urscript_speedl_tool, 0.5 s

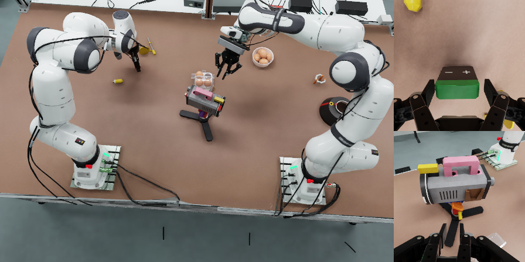R 126 1031 677, -38 71 -59, -85 -1 53, 26. L -328 1228 889, -1 100 0, -30 0 96, 78. Camera 1276, 1 93 36, 100 -1 0

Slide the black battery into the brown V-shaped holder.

speedl(in_tool([0.000, 0.000, 0.000, 0.00, 0.00, 0.00]), a=5) # right
rq_move(180) # right
speedl(in_tool([0.000, -0.001, -0.001, 0.00, 0.00, 0.00]), a=5) # left
rq_move(29) # left
